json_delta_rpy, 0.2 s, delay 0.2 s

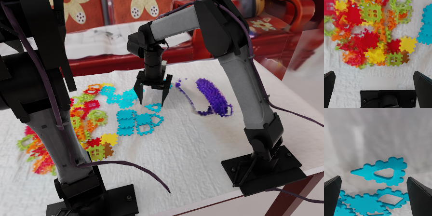R 337 1 24, 2 0 -100, -42 -91 -1, 74. L 270 274 302, 46 -1 -89, -1 -100 1, 87. Camera -278 136 529, 73 -21 -65, -27 -96 0

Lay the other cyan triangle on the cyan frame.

{"right": {"position": {"x": 0.2, "y": 0.2, "z": 0.4}, "grip": 0.86}}
